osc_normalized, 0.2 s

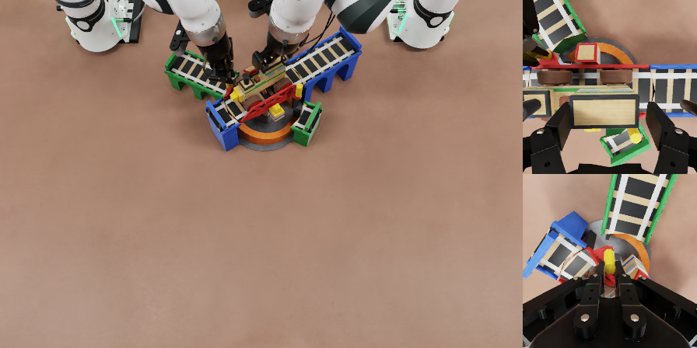R 277 -77 184, 2 18 -98, -97 24 2, 16. L 275 45 245, -20 -13 -97, -54 84 0, 74. Camera 859 22 1059, -33 -1 -94, 0 100 -1

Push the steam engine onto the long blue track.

[0.000, 0.000, 0.000, 0.000, 0.000, 0.000, 1.00, -0.060, 0.091, -0.003, 0.000, 0.000, 0.000, -0.69]
